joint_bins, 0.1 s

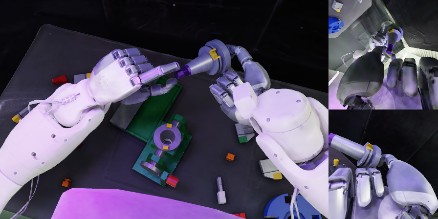R joints 68 -45 26 106 57 -54 2, 551 -45 302, 77 62 14, 5 -28 96, 27, tips -44 -77 198, -43 -113 200, -21 -75 99, -2 -79 92, 15 -87 82. L joints 31 -37 56 93 -134 -46 28, 465 52 320, 53 -84 -12, 17 -4 98, 30, tips -47 78 197, -45 116 198, -20 75 102, 0 77 96, 19 83 84. Camera 187 3 796, 38 9 -92, 24 -97 0

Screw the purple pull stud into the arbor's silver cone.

137 125 117 128 139 134 134 0 128 128 128 128 128 128 128 128 128 128 128 128 128 128 128 130 120 121 130 132 123 124 85 128 128 128 128 128 128 128 128 128 128 128 128 128 128 128
